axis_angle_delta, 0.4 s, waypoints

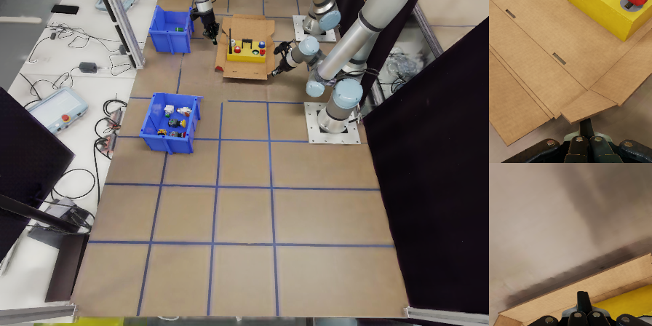R 606 -115 77, -23 19 -95, -50 -86 -6, 0. L 280 82 45, 38 -35 -86, -73 -68 -4, 0. Camera 465 1133 1020, -3 -46 -89, -100 -1 3

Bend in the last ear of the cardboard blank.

right position: 0.9 2.8 -0.5; rotation: -0.16 -0.14 0.98 15.9; gripper: 0.0
left position: 1.3 -2.2 1.4; rotation: -0.32 -0.84 -0.43 0.2; gripper: 0.0
